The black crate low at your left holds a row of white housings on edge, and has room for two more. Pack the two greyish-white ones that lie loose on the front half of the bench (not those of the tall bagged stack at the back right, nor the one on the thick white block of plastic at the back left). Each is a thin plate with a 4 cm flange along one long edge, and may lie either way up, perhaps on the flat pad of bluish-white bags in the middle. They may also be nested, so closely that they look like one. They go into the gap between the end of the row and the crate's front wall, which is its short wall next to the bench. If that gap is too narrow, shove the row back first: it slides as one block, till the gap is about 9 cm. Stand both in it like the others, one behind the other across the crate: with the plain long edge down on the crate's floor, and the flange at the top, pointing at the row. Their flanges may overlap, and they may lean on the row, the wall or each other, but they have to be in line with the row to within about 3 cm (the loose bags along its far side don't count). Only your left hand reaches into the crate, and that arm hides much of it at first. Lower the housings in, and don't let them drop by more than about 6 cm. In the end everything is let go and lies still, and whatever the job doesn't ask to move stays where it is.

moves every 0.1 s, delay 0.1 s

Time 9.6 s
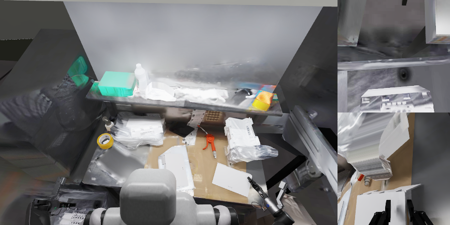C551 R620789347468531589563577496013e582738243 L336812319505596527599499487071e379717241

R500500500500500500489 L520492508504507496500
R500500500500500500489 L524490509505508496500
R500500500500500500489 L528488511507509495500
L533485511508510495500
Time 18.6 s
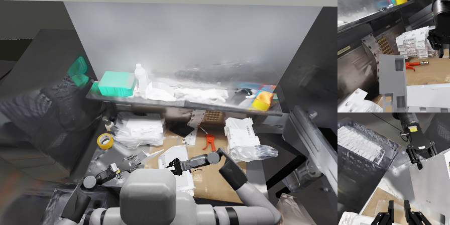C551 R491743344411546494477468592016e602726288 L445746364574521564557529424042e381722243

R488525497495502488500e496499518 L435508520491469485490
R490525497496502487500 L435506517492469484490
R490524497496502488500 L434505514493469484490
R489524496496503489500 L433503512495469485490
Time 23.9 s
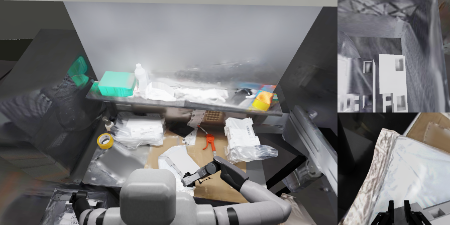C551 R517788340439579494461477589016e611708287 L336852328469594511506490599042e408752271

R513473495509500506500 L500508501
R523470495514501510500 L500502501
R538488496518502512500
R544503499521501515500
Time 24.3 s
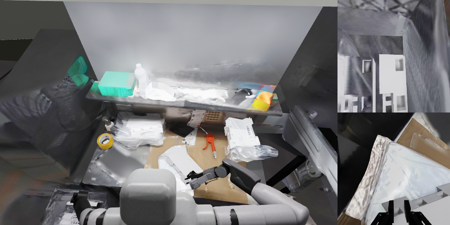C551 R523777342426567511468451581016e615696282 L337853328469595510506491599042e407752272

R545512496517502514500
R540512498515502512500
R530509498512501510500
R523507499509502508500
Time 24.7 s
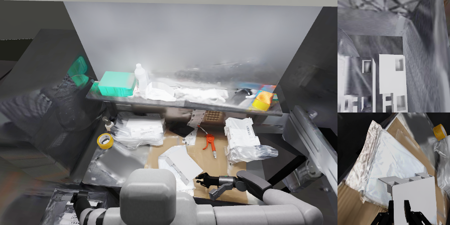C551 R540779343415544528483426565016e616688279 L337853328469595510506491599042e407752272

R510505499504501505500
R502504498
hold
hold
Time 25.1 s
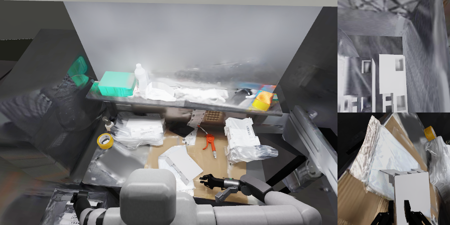C551 R542780342414541529485424564016e616689279 L337853328469595511506491599042e407752273

hold
R494502502500499500524 L500500500500500499514
R491504505501498499524 L500500500500500499513
R487503509501498499514 L500500500500500500510
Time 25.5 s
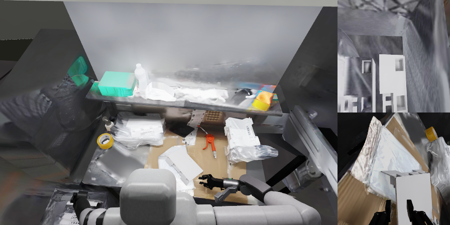C551 R539782343414542527483425563038e616692280 L336852329470595511506490599052e407752272

R485503511501497499500 L501501498
R483503511 L501492498
R482504511501498500500 L501482498
R484505508 L500473499
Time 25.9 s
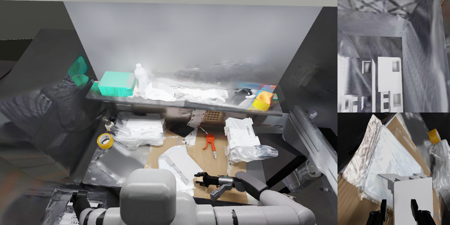C551 R533784346413544524479425562039e615698280 L337848328470595510506492599053e408752270

R486503508 L501469499
R489504506 L501465498
R490503505 L502463497
R490503505 L501468498
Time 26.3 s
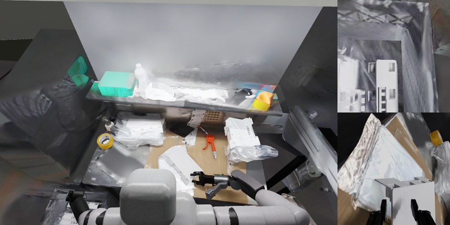C551 R529785348413543524479424562039e614702281 L337835327470595510506492599053e411753266

R490503504 L501475498
R494502503 L501487499
R498501501 L501496500
hold
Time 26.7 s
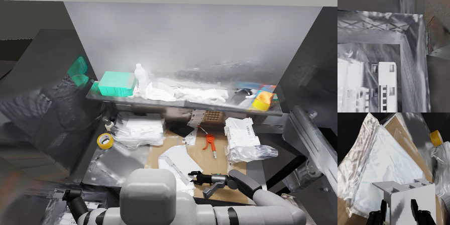C551 R527786349413543524480424562039e613704282 L337829326469595510506491599053e412753263

hold
hold
hold
R500500500500500500462 L505494503504501499517
R500500500500500500462 L510488505508502498517
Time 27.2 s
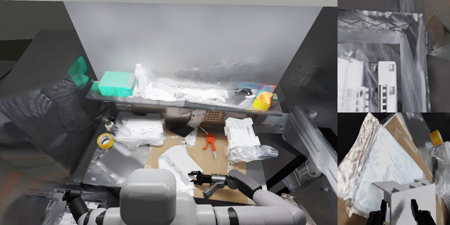C551 R527786349413543524480424562025e613705282 L338828327470595513507489599060e414753262

R500500500500500500476 L513483505511502498510
R500500500500500500484 L515480504512502498500
R500500500500500500484 L521475503514503497500
R500500500500500500484 L526471503516503496500
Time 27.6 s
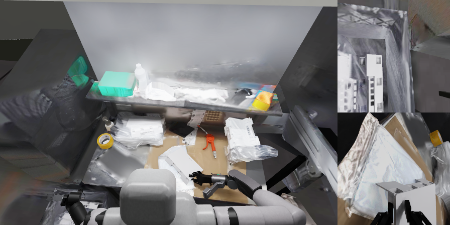C551 R527786349413543525480424562017e613705282 L347818330476591534510467594069e421753253

L529469499516502495500
L531468498516502494500
R502490503503501501490 L530468499516502494500
R504479505505501503490 L529469500516502494500e515485467
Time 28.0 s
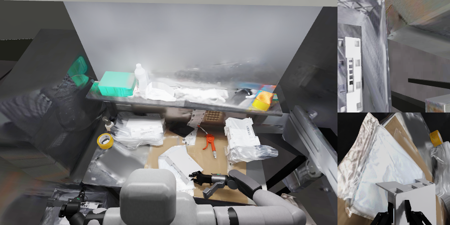C551 R526785349413541526481423561016e614703281 L359806331484583554509447584069e429750244

R505475505505501503485 L530469504515503494500e506483466
R505476505505502503487 L530472505512504494500
R504474506506502504489 L531473512512506493500
R504472506506502504491 L531473516513508493500e492487481
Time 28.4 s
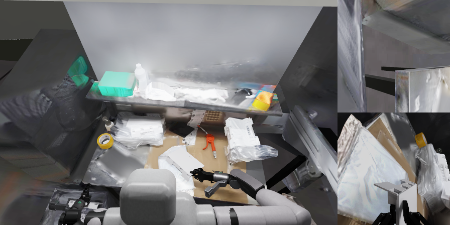C551 R528774352411533532488417554009e615699281 L372793336496570571508429570069e432745234

R493465506508497506493 L530474519512509494500e483484479
R483459505510493508494 L530477517510511494500
R467457491511487511500 L530474518511511494500
R454459475510482513500 L529472517511510494500e482490491
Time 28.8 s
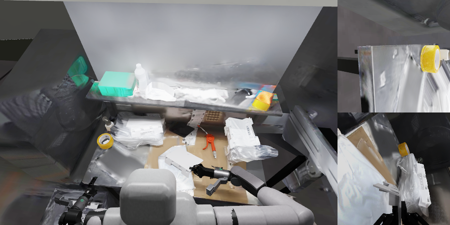C551 R521759352405520525493410542004e614700282 L384782344513555582509417555069e428741229

R447463486511484515500 L529469516511510494500e478487488
R444465504513489518500 L529470512509510495500
R439474516511492514497 L529468510509509495500
R435484519509494509497 L528466510510509496500
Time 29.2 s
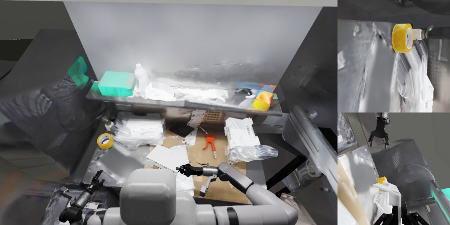C551 R499749349400499508504404528004e607716287 L396768350528540587508409540069e422738226

R433487517508496505497e463550527 L527466509510508496500e485489492
R432489513506498503497 L527465508509507496500e483487491
R433486514504502502497 L527472504506506498500
R433488514502505500497 L525473505506505498500
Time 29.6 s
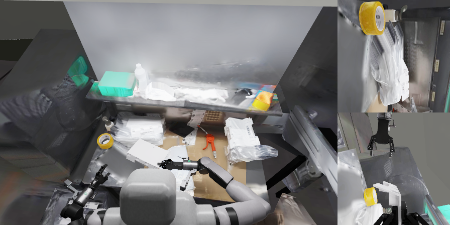C551 R471747356400496507505402520004e593734296 L407755353539527588507404527069e419735224

R440486510501505500497 L522475504506505497500e492494496
R446486507501505500497 L519479503505504498500e489492496
R458488505501504500497e470517508 L516485502503503499500
R467489501500502500497e474514506 L514487502502503499500
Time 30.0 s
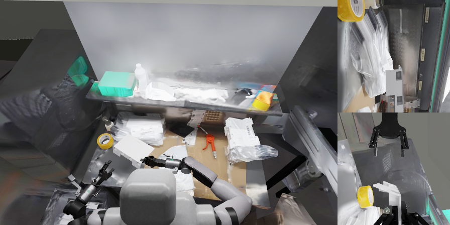C551 R448744360401499516504402519004e580742302 L415745355545519587505402519069e417733223

R483492501 L507493501
R495494499 L502498500
R500497500
R500497500
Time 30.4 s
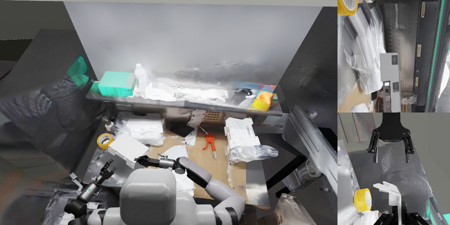C551 R445742360401499516504402519004e576744303 L416744355546519587505402519069e416733223

R500497500
R500497500
R500498500
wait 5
L508503511500501499500
L515506521499502499500
L520507527
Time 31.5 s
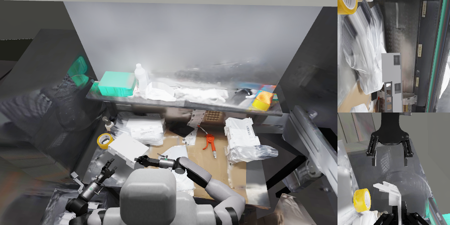C551 R445742360401498516505402519004e576744303 L420746360547520586505402520069e414736227

L520508530499502500500
L518506526
L514503522
L507502512
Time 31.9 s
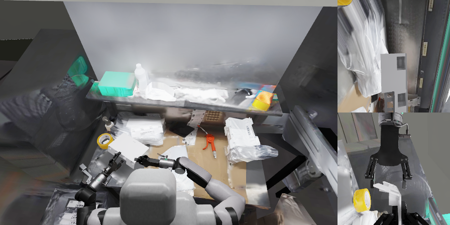C551 R445742360401498516505402519004e576744303 L426748370548520585505402521069e411741234

L502500504
L500501501
hold
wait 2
L500501501500500500460
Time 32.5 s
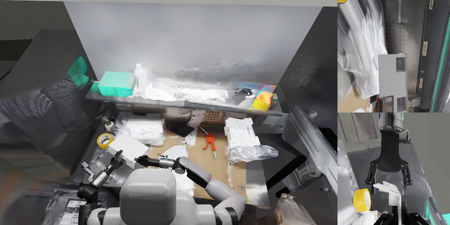C551 R445742360401498516505402519004e576744303 L426748370548520585505402520069e411742236

L500501500500500500460
L500500500500500500460
L500500500500500500460
L500500500500500500460
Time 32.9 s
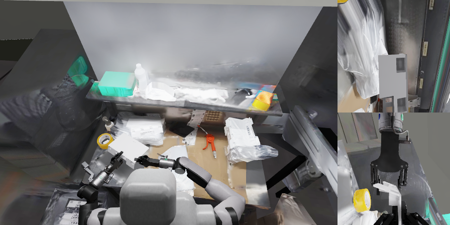C551 R445742360401498516505402519004e576744303 L426748370548520585505402520042e411742236

L500500500500500500460
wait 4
R500500500500500500537
R500500500500500500537
R500501500500500500528
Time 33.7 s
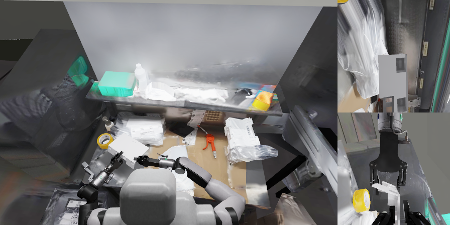C551 R445742360401498516505402519031e576744303 L426748370548520585505402521042e411742236

R500501500500500500509
hold
R500502501
hold
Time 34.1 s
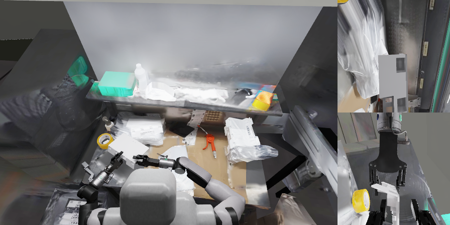C551 R445742360401498516505402519040e576744303 L426748370548520585505402521042e411742236

hold
R514500497
R528500495
R533503496
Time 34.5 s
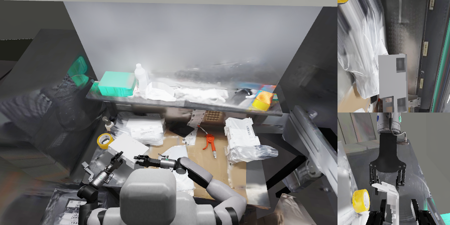C551 R452741358401497516506402518040e580743301 L426748370548520585505402520042e411742236

R530503496
R517503498 L490508492498499501490
R506502500 L480515485495498501490
L467523475492496502490
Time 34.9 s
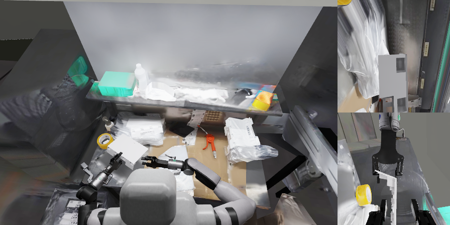C551 R457742358401498516505402519040e585740298 L421752366546524585505403525042e411739232

L460527468491496504490
R502501500 L455528461489494506490
R502501500 L452525458489493507490
L452522456488492508490
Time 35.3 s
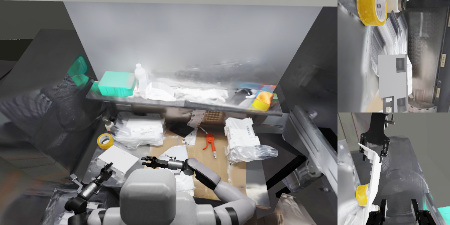C551 R458742357401498516505402519040e586740298 L403762350536540584510409539042e412730222

L451520455487491509490
L453517454487491510490
L454514454487490510490
L453512453485490511490
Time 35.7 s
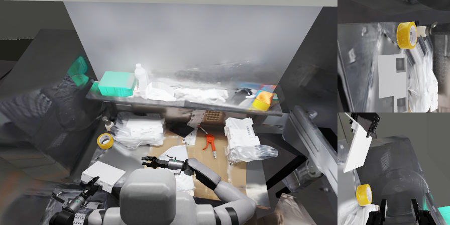C551 R458742357401498516505402519040e586740298 L384769332518560578515420558042e415720214

L452511453484489511490
L450512458484489511490
L449515462483490510490
L453528488482494506490
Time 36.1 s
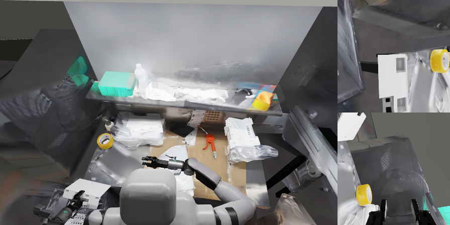C551 R458742357401498516505402519040e586740298 L366774316499576565516436575042e411715213

L458540512483497502490
L462544522483498501490e446520543
L461546517481497502490e453521548
L464539514484496502490
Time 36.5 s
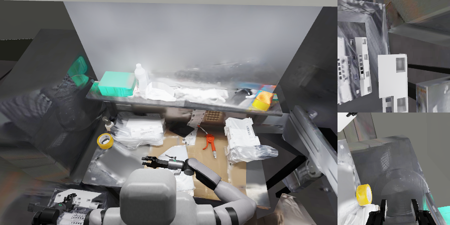C551 R458742358401498516505402519040e586740298 L349793319494591541512460591042e394717224

L467533510485495501490
L474523507488495501490
L479514508491497501490e488513530
L489507504495498500490e498513517
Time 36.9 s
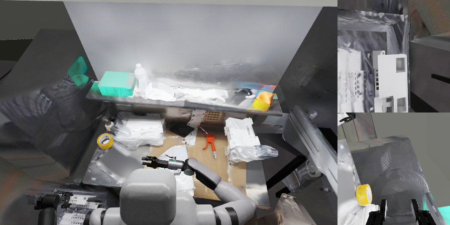C551 R458742358401498516505402519040e586740298 L337803322491597523506478597042e383721238

L497501505
hold
hold
hold
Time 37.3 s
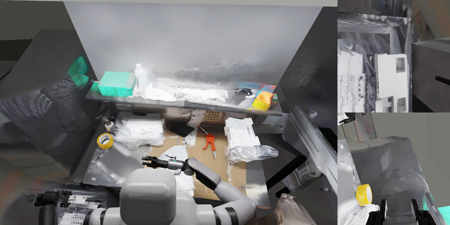C551 R458742358401498516505402519040e586740298 L337803323491597523505478597042e382724242

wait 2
L500513502
L501526504499500501490
L502541505497501501490
L502549508496501500490e504522526
L502554509496500500490e507525531
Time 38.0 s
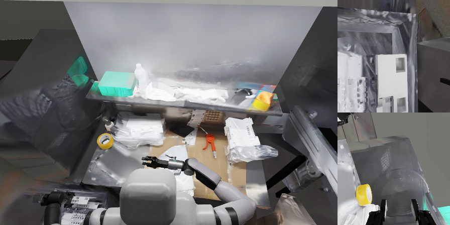C551 R458742358401498516505402519040e586740298 L336822324490598518507483598042e383729250

L505556512498499499490
L503551508498500499490
L503544506498500500490
L502533505
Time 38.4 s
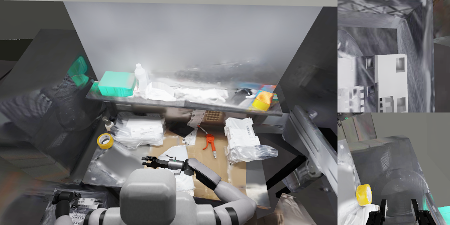C551 R458742358401498516505402519040e586740298 L337840327489598515506485599042e385735260

L503525504
L501520503
L502520502
L502512502
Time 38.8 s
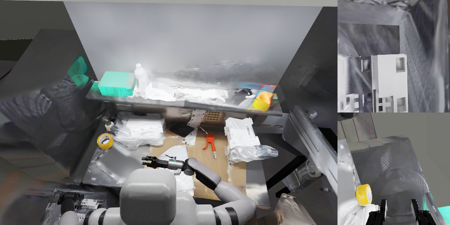C551 R458742358401498516505402519040e586740298 L337849328489598515506485599042e386738267

L502504501
hold
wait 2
L501500500499500500514
L500500500499500500511
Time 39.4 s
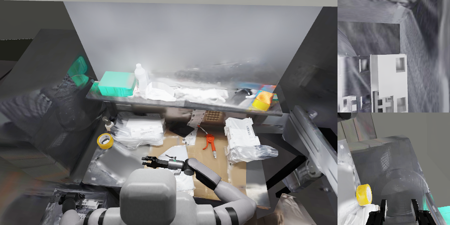C551 R458742358401498516505402519040e586740298 L337850328490598515506486599047e387739269

L500500500500500499508
hold
hold
hold
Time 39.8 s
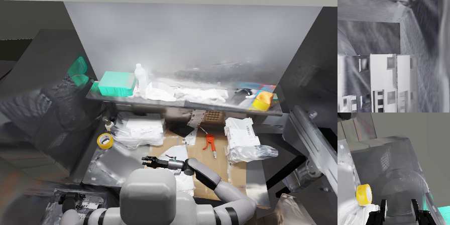C551 R458742358401498516505402519040e586740298 L337850328490598515506486599052e386739268

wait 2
L500488500
L500477499
L502461497
L506452493
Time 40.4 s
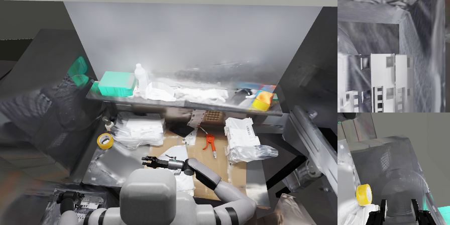C551 R458742358401498516505402519040e586740298 L338841328491599514505486599052e385736262

L510449490
L514450487
L512460488
L510469490e505493478
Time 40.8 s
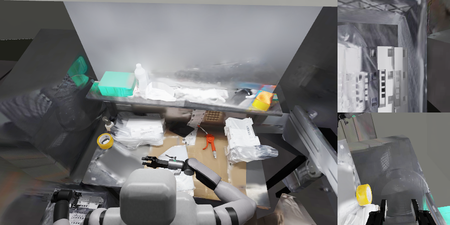C551 R458742358401498516505402519040e586740298 L343820324490599514506486599052e385731249

L506485493e505498488
L503496498
hold
hold
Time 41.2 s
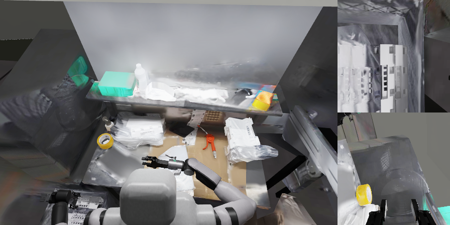C551 R458742358401498516505402519040e586740298 L344817323490598515506486599052e385730245

hold
hold
hold
hold
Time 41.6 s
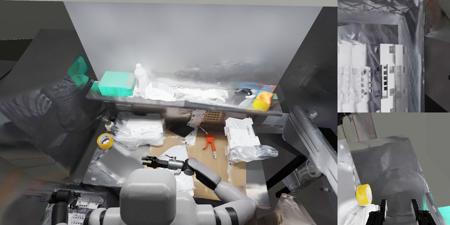C551 R458742358401498516505402519040e586740298 L344817322490598515506486599052e385730245

hold
hold
hold
hold
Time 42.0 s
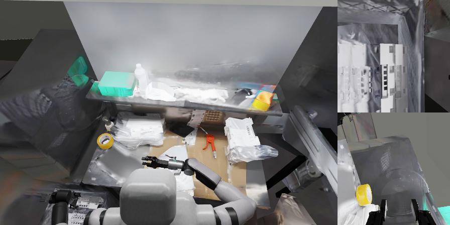C551 R458742358401498516505402519040e586740298 L344817322490598515506486599052e385730245

hold
hold
hold
hold
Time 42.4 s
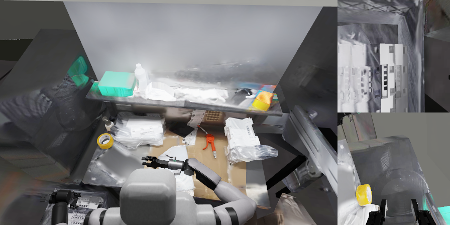C551 R458742358401498516505402519040e586740298 L344817322490598515506486599052e385730245

done
